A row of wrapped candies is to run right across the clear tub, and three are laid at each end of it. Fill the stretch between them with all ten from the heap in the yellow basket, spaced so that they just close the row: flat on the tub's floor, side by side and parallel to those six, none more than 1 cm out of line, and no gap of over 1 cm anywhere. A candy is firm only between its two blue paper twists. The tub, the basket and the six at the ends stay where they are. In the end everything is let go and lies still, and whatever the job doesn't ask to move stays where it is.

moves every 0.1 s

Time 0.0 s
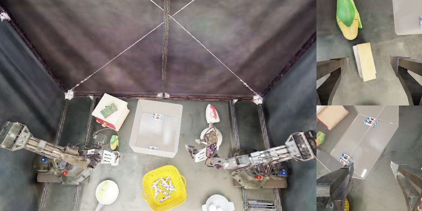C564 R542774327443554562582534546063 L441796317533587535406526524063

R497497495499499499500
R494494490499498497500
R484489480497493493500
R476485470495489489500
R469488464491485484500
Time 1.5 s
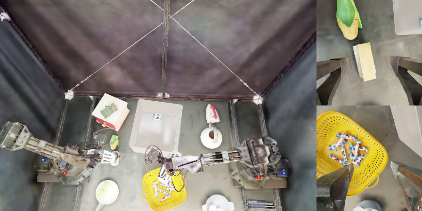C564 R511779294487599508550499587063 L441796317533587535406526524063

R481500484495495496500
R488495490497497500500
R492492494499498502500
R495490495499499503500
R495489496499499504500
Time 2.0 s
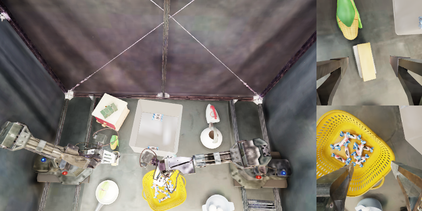C564 R508781292493600505547499588063 L441796317533587535406526524063

R495489495499499504500
R495489496499499504500
R495489496499499503500
R497491496
R498493498
R500494499
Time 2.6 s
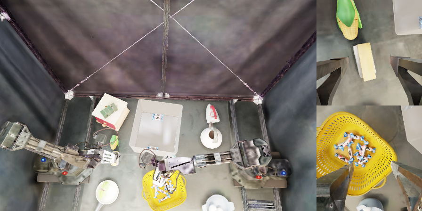C564 R506780291491600504546500589063 L441796317533587535406526524063

R500496500
R500497500
hold
hold
hold
R502506497500502501461
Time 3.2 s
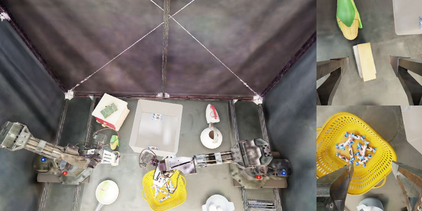C564 R506779291490599504546501589063 L441796317533587535406526524063

R504513493500503500461
R510529485500511500475
R515542480500517499494
R514550481501519499500
R513554484501520498500
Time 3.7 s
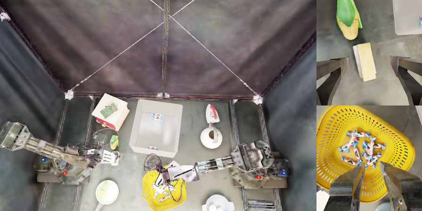C564 R509790283488599505564504577024 L441796317533587535406526524063

R510548492501514497500
R508541499501508496500
R505527503501504497500
R506519503501502497500
R506515503501501497500
